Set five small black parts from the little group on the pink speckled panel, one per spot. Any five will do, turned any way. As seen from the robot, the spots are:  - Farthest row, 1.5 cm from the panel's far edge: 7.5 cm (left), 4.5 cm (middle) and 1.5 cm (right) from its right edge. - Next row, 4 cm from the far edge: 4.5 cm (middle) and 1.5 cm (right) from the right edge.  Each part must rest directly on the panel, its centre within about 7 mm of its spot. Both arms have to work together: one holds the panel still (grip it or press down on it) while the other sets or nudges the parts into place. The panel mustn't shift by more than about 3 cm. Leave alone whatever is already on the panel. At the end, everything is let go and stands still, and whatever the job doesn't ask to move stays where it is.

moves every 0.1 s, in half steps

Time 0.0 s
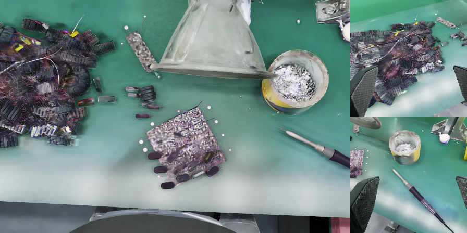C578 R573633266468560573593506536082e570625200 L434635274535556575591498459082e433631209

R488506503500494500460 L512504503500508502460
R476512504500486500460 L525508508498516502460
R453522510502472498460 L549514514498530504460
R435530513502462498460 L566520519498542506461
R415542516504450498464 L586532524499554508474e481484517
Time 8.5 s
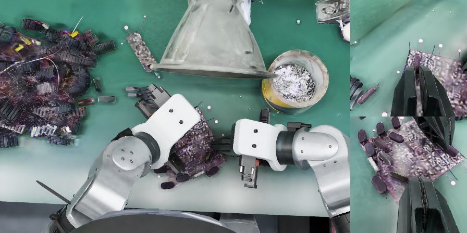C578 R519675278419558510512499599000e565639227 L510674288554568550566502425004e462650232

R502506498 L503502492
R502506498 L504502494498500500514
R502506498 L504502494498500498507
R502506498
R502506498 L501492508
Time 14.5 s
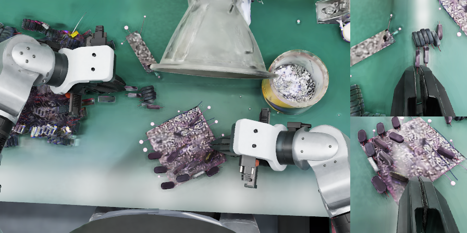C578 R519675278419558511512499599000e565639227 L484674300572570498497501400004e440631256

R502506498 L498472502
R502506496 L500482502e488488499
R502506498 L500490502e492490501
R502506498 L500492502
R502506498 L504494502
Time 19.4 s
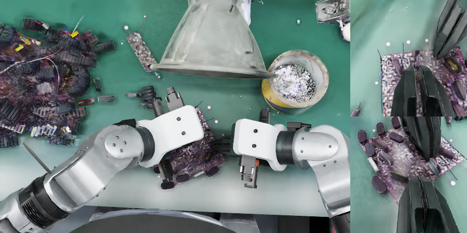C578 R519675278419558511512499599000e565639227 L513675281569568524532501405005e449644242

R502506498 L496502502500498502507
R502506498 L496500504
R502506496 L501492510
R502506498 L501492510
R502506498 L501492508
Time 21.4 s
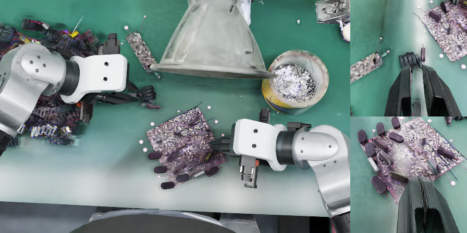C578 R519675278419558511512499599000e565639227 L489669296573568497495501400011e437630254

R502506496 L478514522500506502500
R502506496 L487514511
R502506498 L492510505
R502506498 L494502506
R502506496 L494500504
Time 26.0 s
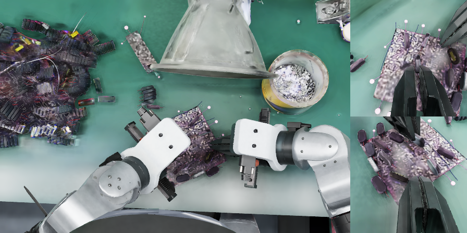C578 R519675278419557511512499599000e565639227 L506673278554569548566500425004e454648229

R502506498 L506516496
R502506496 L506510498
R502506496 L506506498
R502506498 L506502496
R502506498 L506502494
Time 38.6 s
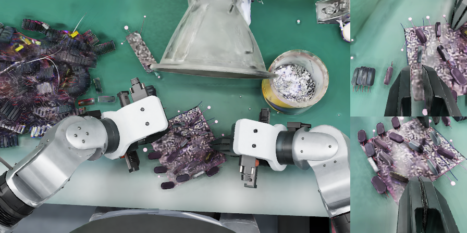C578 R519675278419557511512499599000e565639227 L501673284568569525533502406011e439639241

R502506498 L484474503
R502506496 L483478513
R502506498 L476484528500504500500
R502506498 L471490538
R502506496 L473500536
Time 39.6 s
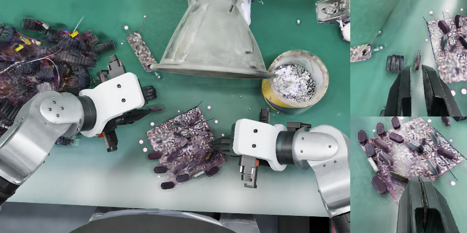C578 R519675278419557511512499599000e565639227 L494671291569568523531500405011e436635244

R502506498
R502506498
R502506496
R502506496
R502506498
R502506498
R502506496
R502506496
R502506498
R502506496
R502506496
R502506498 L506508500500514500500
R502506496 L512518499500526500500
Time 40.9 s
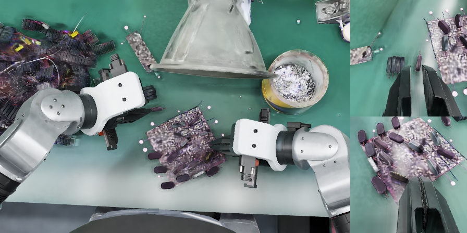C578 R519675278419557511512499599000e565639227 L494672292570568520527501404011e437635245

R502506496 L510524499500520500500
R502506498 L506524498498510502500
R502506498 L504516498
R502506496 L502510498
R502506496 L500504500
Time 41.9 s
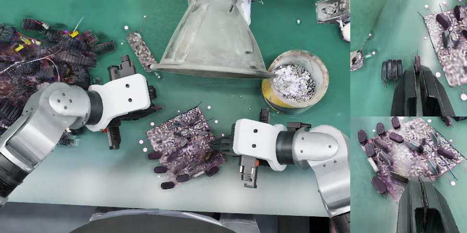C578 R519675278419557511512499599000e565639227 L496676292571569515520501402004e438635247

R502506496
R502506496 L498494498
R502506496 L496488498
R502506498 L494474498
R502506498 L494464498
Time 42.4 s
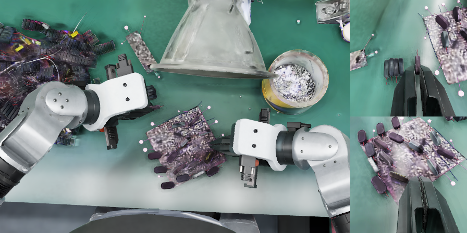C578 R519675278419557511512499599000e565639227 L495673291571569515520501402004e437635246

R502506496 L501468486
R502506496 L506476475500498500497
R502506498 L511488459
R502506498 L512496449500496500497
R502506496 L511502455
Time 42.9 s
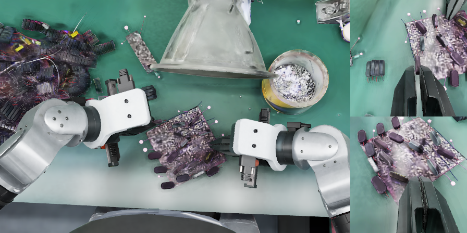C578 R519675278419557511512499599000e565639227 L496671284571569516522501402004e435635243

R502506496 L509506465
R502506496 L505514484
R502506496 L503522492
R502506496 L502522498
R502506498 L500522498
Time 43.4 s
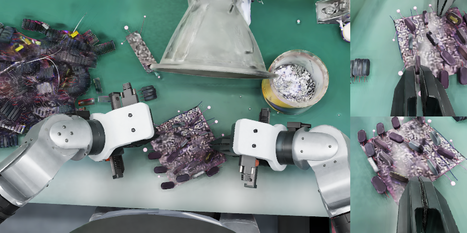C578 R519675278419557511512499599000e565639227 L497673281571568516522501402004e435636240

R502506498 L500516496
R502506496 L500512496
R502506496 L500506496
R502506496 L500504496
R502506498 L502504498
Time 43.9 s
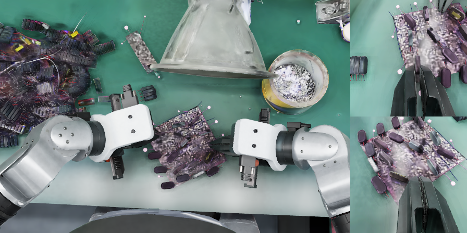C578 R519675278419557511512499599000e565639227 L497675281571569516522501402004e435636239

R502506498 L502504498
R502506496
R502506496
R502506498
R502506496
R502506496
R502506498
R502506496
R502506496
R502506498
R502506496 L500500500500498500514
R502506496 L500500500500498500509
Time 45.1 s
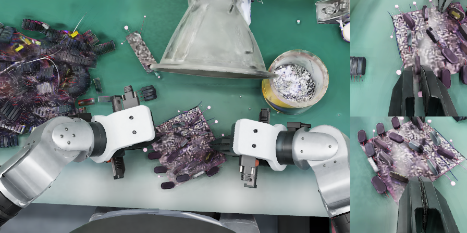C578 R519675278419557511512499599000e565639227 L497675281571569517522501402010e435636239

R502506498 L498500500500498500505
R502506498
R502506496
R502506496
R502498496 L496490500
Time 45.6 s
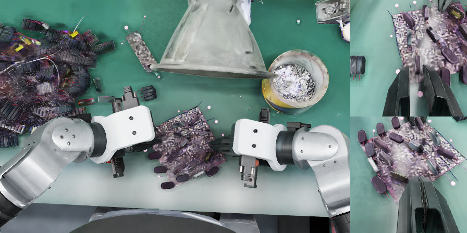C578 R519675278419558511512499599000e565639227 L497675281571569517523501403013e435636239

R502492496 L492484499
R502480496 L488476495
R502468498 L485472493
R518454505502500500540 L483464493
R531446508502500502540 L481460493
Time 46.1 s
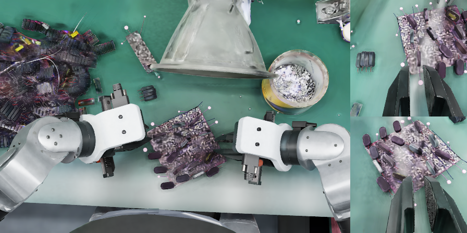C578 R521671278421560510514501599021e567637227 L494669280570569518523502403013e432633238

R553440508502500502540 L475450490498500498540
R565432509502498504528 L467444488498500498540
R563440511502498504515 L467452490500500498533
R553450512504500504505 L469462492500500498514
R531470510504500504500 L482478495500500498505
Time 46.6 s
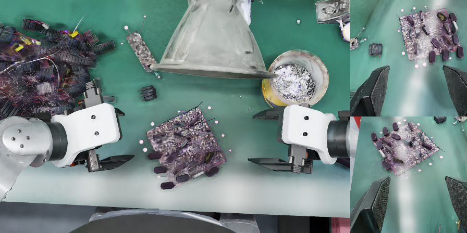C578 R533661279420560509514502599058e573632227 L487661278570569518523502403059e428628235

R515480507e512484501 L494488500
R504488504e510488501 L500494500
R500490504
R498492504
R502492504
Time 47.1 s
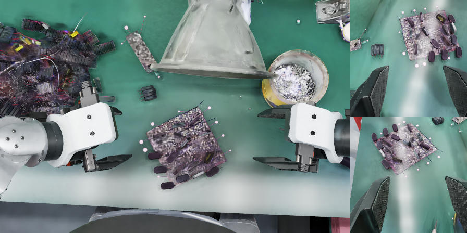C578 R534660280420559510513502599058e574630227 L486659278570569518523502403059e427627235

R502492504
R502494504
hold
hold
hold
hold
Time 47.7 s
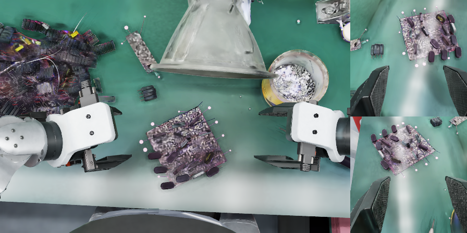C578 R534659280420558510513501599058e574630227 L486659278570569518523502403059e428628235

R480510498500500500460 L519508507500488502460
R462522495500500500460 L539514513502474506460
R437540491500500500460 L569524517503456512465
R427554487500500498474 L582536518503444516484
R435552489500498498490 L581548516502440522494
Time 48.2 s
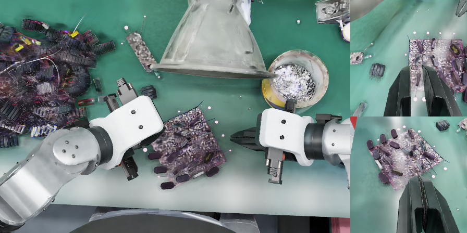C578 R524665279419558512514500599000e570634227 L501662284561568540551505414011e443641242

R449546488 L570556519502438528500
R471542492 L559546508500454524500e602524518
R485542493 L556532496497470516500
R494534494 L532524496499484510500
R496526494 L514518499502496506500
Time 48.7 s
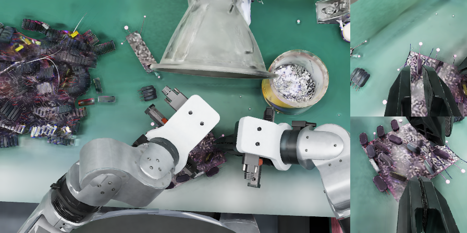C578 R520673279420559511514500599000e567637227 L510670286537575555573513433011e462647244

R494518494 L506510498e479492514
R494516496 L512500497e481492517
R492512497 L517494493502504496500
R492510497 L517494491500504496500
R494508494 L514496493
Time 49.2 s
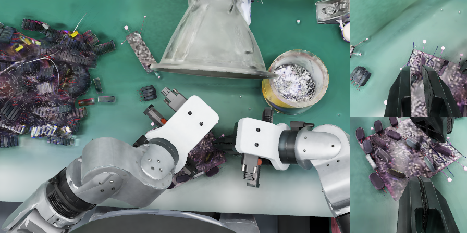C578 R520675279420558511513499599000e566638228 L510671287536574557574515434011e459646246

R493508492 L512496493e489492515
R493508492 L508496495e487490517
R493508492 L508498495
R495508492 L506500496
R497508492
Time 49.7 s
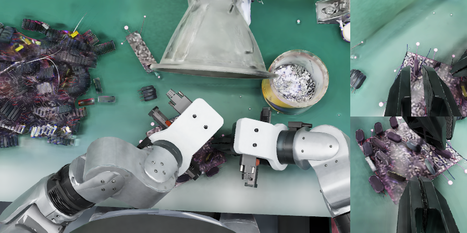C578 R519675279419558511513499599000e566638228 L511671286537574556573514433011e458645248

R500506494
R502506494
R502506496
R502506496
R502506496
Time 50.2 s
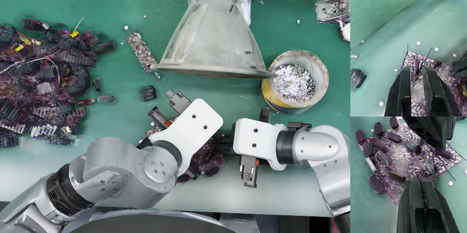C578 R519675279419557511513498599000e566638228 L511671286537574556573514433011e458645248

R502504496
R502504496
R502504496
R502504496
R502504496
R502504496
R502504496
R502504496 L502508506
R502504496 L507516510
R502504496 L505520512
R502504496 L501518510
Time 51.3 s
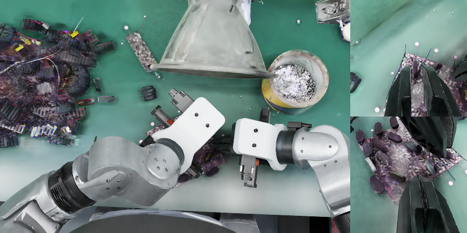C578 R519675279419557511513498599000e566638228 L512673287538575555572513432011e457644249

R502504496 L501512508
R502504496 L500508506
R502504496 L500504506
R502504496 L498502504
R502504496 L498500504502500500489
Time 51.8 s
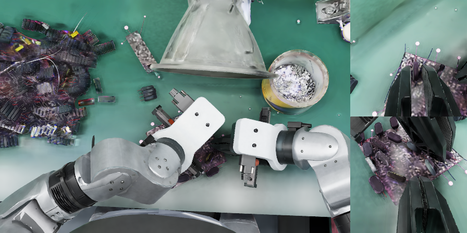C578 R519675279419557511513498599000e566638228 L512675287538574555572513432007e457644249

R502504496 L498498504502500500489
R502504496 L498498504
R502504496
R502504496
R502504496 L500498504
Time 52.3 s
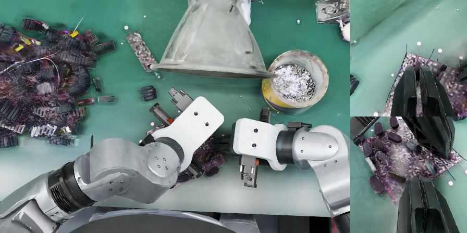C578 R519675279419557511513498599000e566638228 L512675288538574556572514433004e457644249

R502504496 L500498506
R502504496 L498498506
R502504496 L498500506
R502504496 L496502504
R502504496 L498500504
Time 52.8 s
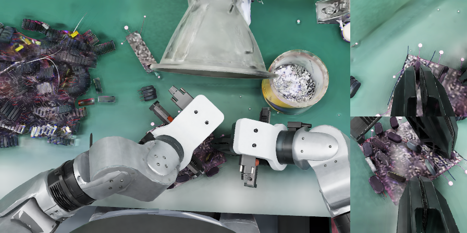C578 R519675279419557511513498599000e566638228 L512675288538574556572514432004e456644249

R502504496
R502504496
R502504496
R502504496
R502504496
R502504496
R502504496
R502504496
R502504496
R502504496
R502504496
R502504496 L500500500500500500514
R502504496 L500500500500500500507
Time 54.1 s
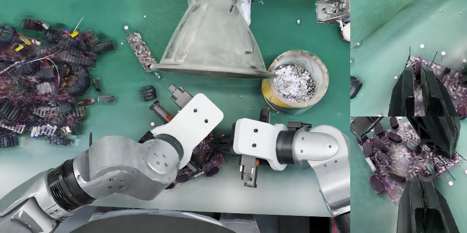C578 R519675279419557511513498599000e566638228 L512675289537574556573514433010e456644250

R502504496
R502504496
R502504496
R502504496
R502504496
R502504496 L500494498
R502504496 L500486496
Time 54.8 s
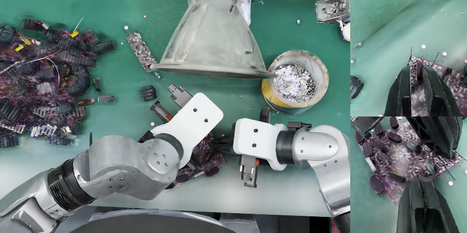C578 R519675279419557511513498599000e566638228 L511674289537574557573515433011e456644249

R502504496 L497478490
R502504496 L499472486
R502504496 L492480475498506494500
R502504496 L487488465495508488500
R502504496 L480496453495510482500
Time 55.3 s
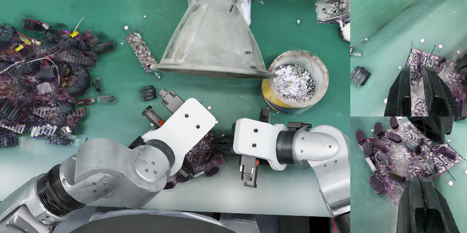C578 R519675279419557511513498599000e566638228 L509671285540573555572512432011e454644247

R502504496 L484496447494512476500e427486463
R502504496 L486498453496512478500e431482465
R502504496 L495496462498510480500
R502504496 L504496476499506486500
R502504496 L501498490500502494500
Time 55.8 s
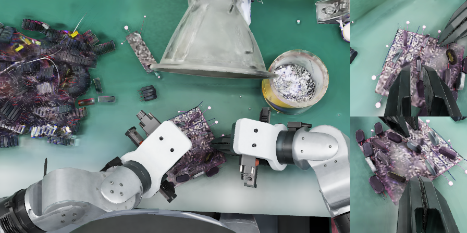C578 R519675279419557511513498599000e566638228 L506671277552569550569501427011e443641241

R502504496 L504498494
R502504496 L500500494
R502504496 L500502494
R502504496 L500502494
R502504496 L498502496
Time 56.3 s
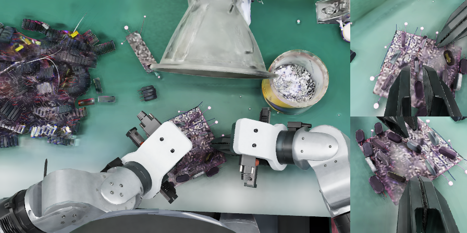C578 R519675279419557511513498599000e566638228 L506670277553569550568501427011e443642241

R502504496
R502504496
R502504496
R502504496
R502504496
R502504496
R502504496 L502510502
R502504496 L504518504
R502504496 L504522506
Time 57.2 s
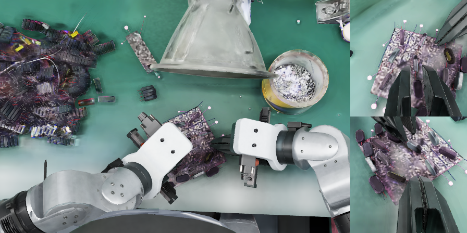C578 R519675279419557511513498599000e566638228 L507672277553569550568500427011e442642240

R502504496 L504522506
R502504496 L504516504
R502504496 L502510502
R502504496 L502504502
R502504496
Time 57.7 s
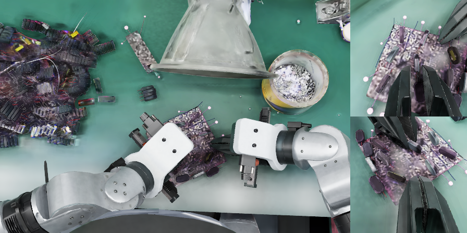C578 R519675279419557511513498599000e566638228 L507675277553569550568500427011e442642240

R502504496 L502502502500502500489
R502504496 L502502502500502500489
R502504496
R502504496
R502504496
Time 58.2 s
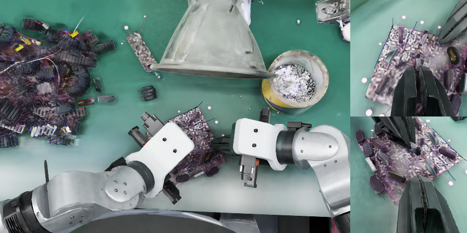C578 R519675279419557511513498599000e566638228 L507675277553569549568500426004e443642240

R502504496 L498500504
R502504496 L499498508
R502504496 L499500508
R502504496 L500500506
R502504496
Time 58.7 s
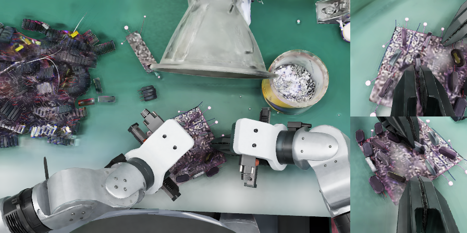C578 R519675279419557511513498599000e566638228 L507675279553569549568501426004e443641241

R502504496
R502504496
R502504496
R502504496
R502504496
R502504496
R502504496
R502504496
R502504496
R502504496
R502504496
R502504496
R502504496 L500500500500500500514
R502504496 L500500500500500500509
R502504496 L500500500500500500505
R502504496
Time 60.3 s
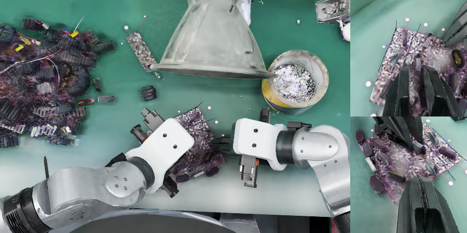C578 R519675279419557511513498599000e566638228 L507675279553569549568501426013e443641241

R502504496
R502504496
R502498496 L498492498
R502490496 L494486494
R502478496 L491476491
R502466498 L489470489
R519454507502500500540 L473462488500514500500
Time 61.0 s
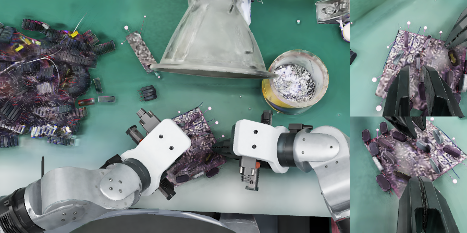C578 R520674277421560509513502599005e567637227 L505671278553569549567501426013e440639241

R531442512504500504540 L455458491500528500500
R553434514504500504540 L431448493500546500540
R563426517506500504528 L425438494500558494540
R561434517506500504515 L432446499504556494533
R551446516506500506505 L448456504505550492514
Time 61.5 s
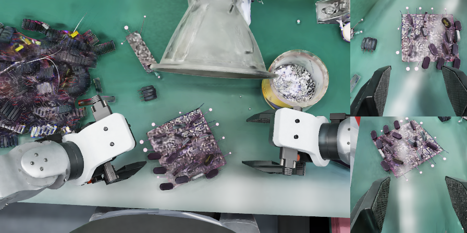C578 R531663278421560508513503599058e573631227 L489662275566571525537498407057e424618240

R529464514506502506500 L475474508506528494505
R515476511506502504500 L487486511506512498500
R505484510508500501500 L497494508
R503486508508500501500 L495498508
R503486508508500501500 L493500509
